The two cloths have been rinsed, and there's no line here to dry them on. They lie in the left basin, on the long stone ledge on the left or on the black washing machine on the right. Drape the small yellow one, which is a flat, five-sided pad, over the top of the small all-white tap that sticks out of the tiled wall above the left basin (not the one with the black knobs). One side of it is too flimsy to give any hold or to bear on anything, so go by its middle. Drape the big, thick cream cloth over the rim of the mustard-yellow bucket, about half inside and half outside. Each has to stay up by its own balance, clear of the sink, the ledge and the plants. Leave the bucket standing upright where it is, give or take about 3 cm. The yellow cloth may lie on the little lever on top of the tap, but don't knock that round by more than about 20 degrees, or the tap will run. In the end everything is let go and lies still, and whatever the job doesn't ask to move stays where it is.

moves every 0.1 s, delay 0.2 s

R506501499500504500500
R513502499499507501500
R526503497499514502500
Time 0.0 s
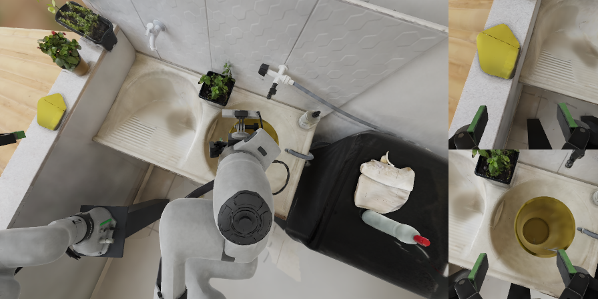C581 R508634280501588548600500499091e489593130 L328635287501588548600501496091e341591136

R538504496498520502500
R548505495498524502500
R553505495497527501500
R554505497497528501500
R554503498497528501500
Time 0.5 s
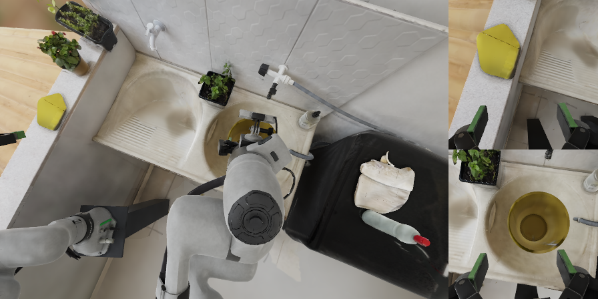C581 R518636277507589546597504477091e483591133 L328635287501588548600501496091e341591136

R554502499497528501500
R554501500497529501500
R555501500497529501500
R555501500497529501500
R556502500497528502500
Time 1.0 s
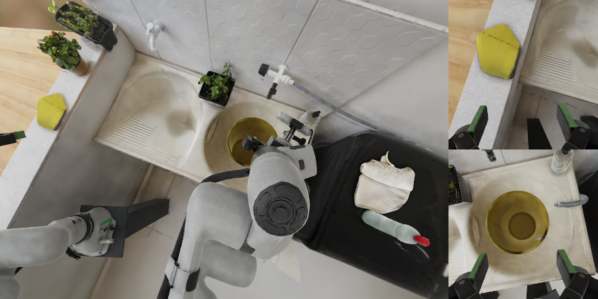C581 R534638275516590540586507449091e476586140 L328635287501588548600501496091e341591136

R556502500497528502500
R556502500497528502500
R557502500497528502500
R557502500497528502500
R558503500498528502500
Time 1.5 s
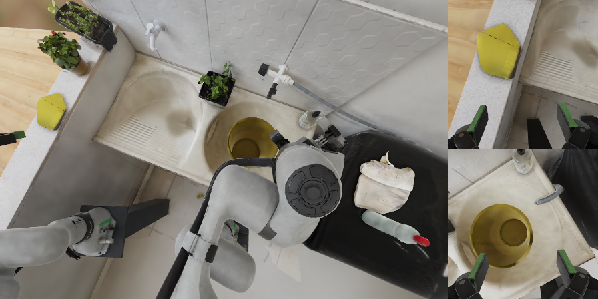C581 R552640273524592530563509423091e472578152 L328635287501588548600501496091e341591136

R544501502498521501500
R544501502498520501500
R546501502499522501500
R538499502499518500500
R542500501499519501500
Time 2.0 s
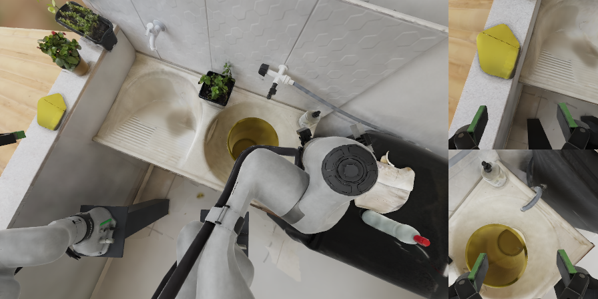C581 R567643272527594521537510408091e474571166 L328635287501588548600501496091e341591136

R546501501499521501500
R539500501499517501500
R543501501499519501500
R546502501500521502500
R539501501500517501500
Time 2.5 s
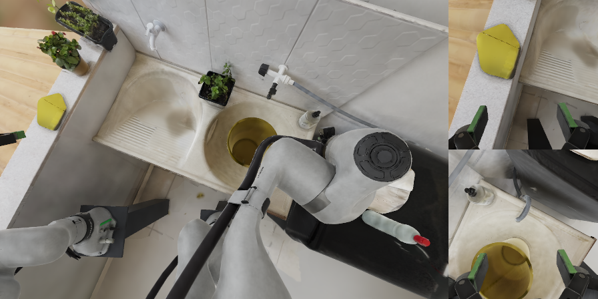C581 R580644271528595515515511402091e479568176 L328635287501588548600501496091e341591136

R543501500500519501500
R547502500500521502500
R540500500500517501500
R544502499500518502500
R547503498500521503500
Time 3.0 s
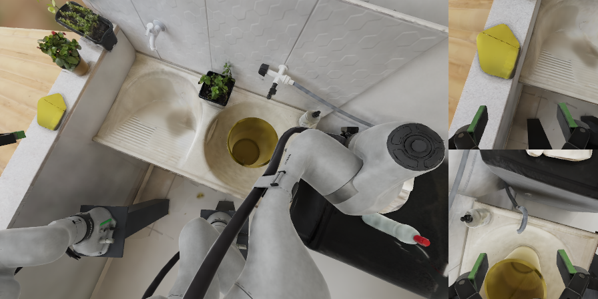C581 R593645270528595510491513401091e486565185 L328635287501588548600501496091e341591136

R540501498500518502500
R543502498500519503500
R546503497501521503500
R538502497500518503500
R541503496501520503500
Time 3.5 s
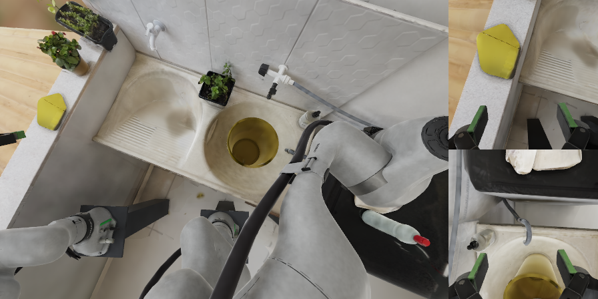C581 R608647270528596506467515407091e496565194 L328635287501588548600501496091e341591136

R544504497501522503500
R535502498501517503500
R538504498502519503500
R541505497503522503500
R546506497503525503500
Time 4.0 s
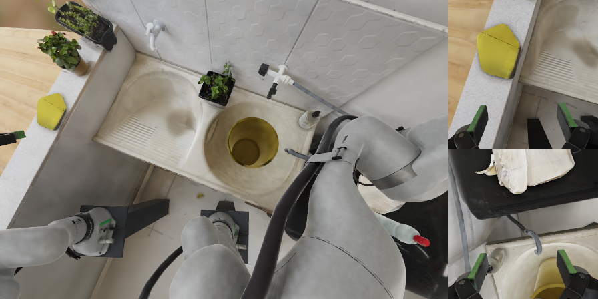C581 R621650268527596502447516417091e506567201 L328635287501588548600501496091e341591136

R549508497504527503500
R550509498504528503490
R549510498505528503490
R548511498505528503485
R548511498505528502493
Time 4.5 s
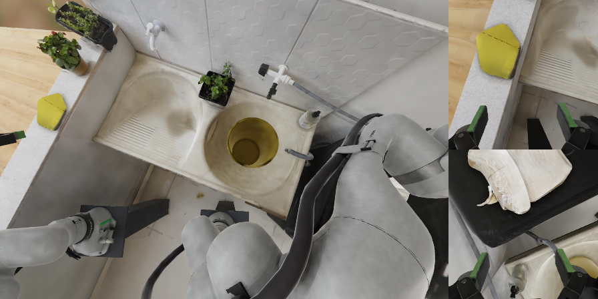C581 R636653266525597498423519439080e517571208 L328635287501588548600501496091e341591136

R547511498505528502487
R545511498505528502493
R544511498505528501487
R544511498505528501492
R543511498505528501487
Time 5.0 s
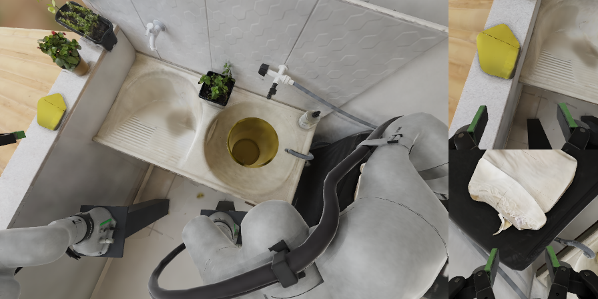C581 R650658265523597496408521466065e528577215 L328635287501588548600501496091e341591136

R542512498505528500493
R542512498505528500488
R539512499504526500493
R531508500503520500492
R527506501503517500492
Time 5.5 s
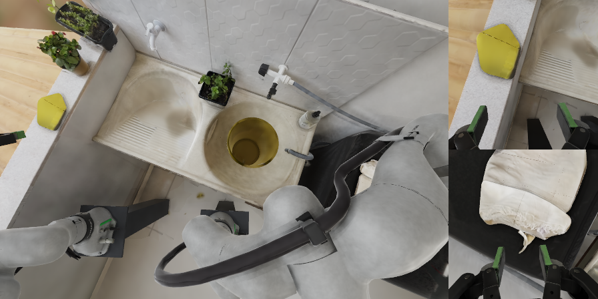C581 R663664263523597494403523500047e538586220 L328635287501588548600501496091e341591136

R524504501503516500493
R521503500503515500493
R519502500503513500500
R515501500503510501500
R513501500503508501500
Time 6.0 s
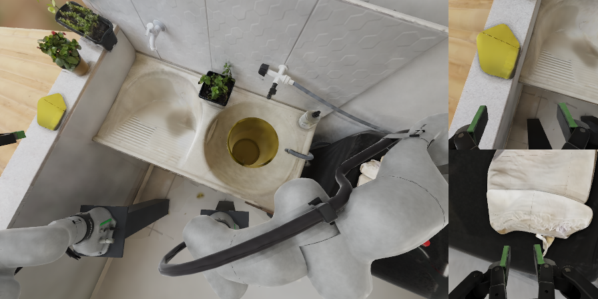C581 R672668262523597492405524522036e546595224 L328635287501588548600501496091e341591136

R512500500502508501500
R512500500502508500500
R512501500502508500500
R510501501502507501500
R508500501502505501500
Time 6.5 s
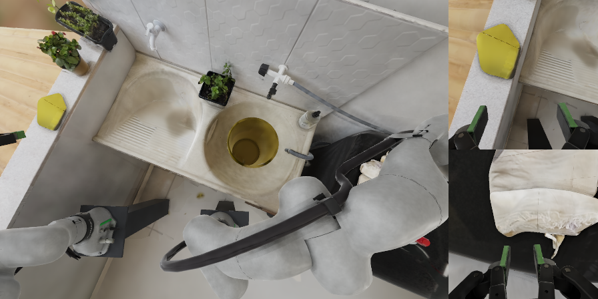C581 R676669262522597491408524530036e549599225 L328635287501588548600501496091e341591136

R506498501502503501500
R504497501502502501500
R502496500
R501496500
R502497500
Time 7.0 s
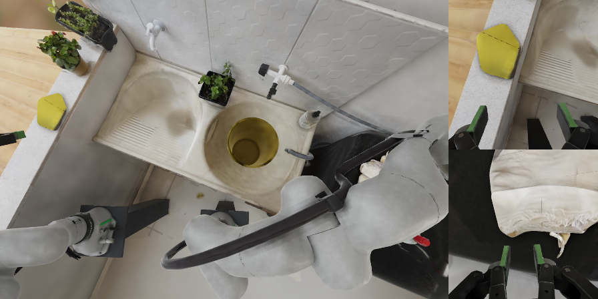C581 R677669262522597492409523533036e551601225 L328635287501588548600501496091e341591136

R501499500
hold
hold
hold
hold
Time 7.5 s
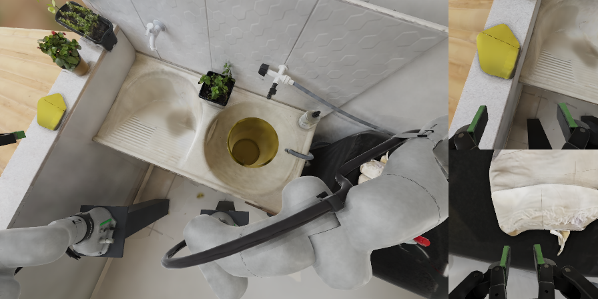C581 R678669262521598493409522534036e551602225 L328635287501588548600501496091e341591136

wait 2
R492501497
R484503494500498500500
R473506490500496500500
R463507487500495499500
R456506485500493500500
R453505484499493500500
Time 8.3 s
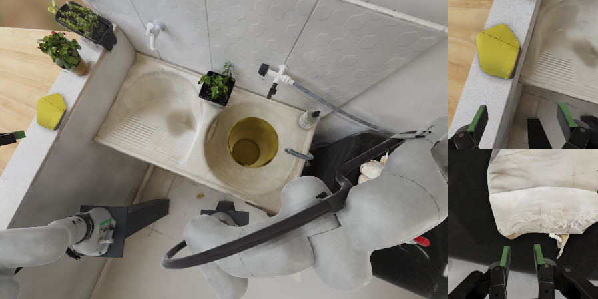C581 R676671261521598493409522534036e549599224 L328635287501588548600501496091e341591136

R455504485499493500500
R461506486499494499500
R466507487499494499500
R471508488499494499500
R475507490499495499500
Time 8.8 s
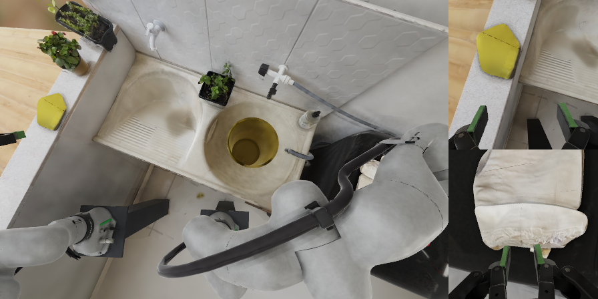C581 R667673257520598494408521531036e542590222 L328635287501588548600501496091e341591136

R480504492499495499500
R483503493499495498500
R484504493499495498500
R484505493499496498500
R485505493499496498500
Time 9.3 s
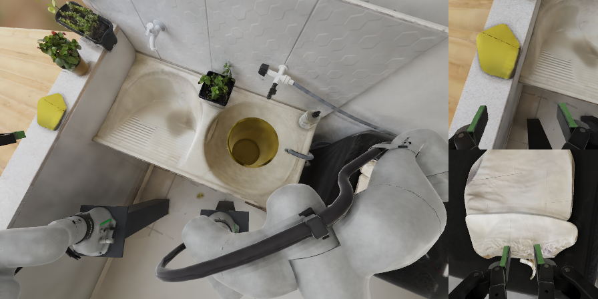C581 R662676255520598494407521530036e539587221 L328635287501588548600501496091e341591136

R486502495499496498500
R488500496499496498500
R489498497499496498500
R490498497499496498500
R490498497499496498500
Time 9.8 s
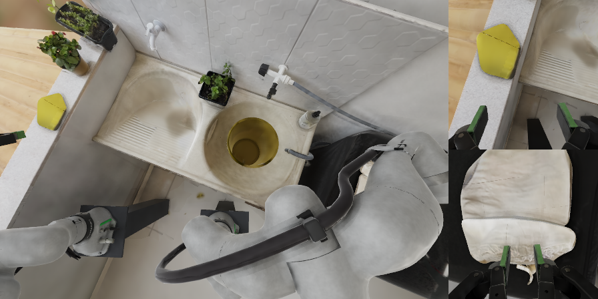C581 R661678254520598494407521530036e538586220 L328635287501588548600501496091e341591136

R489500497499497500500
R489503496
R492505496
R496505497
R500504499
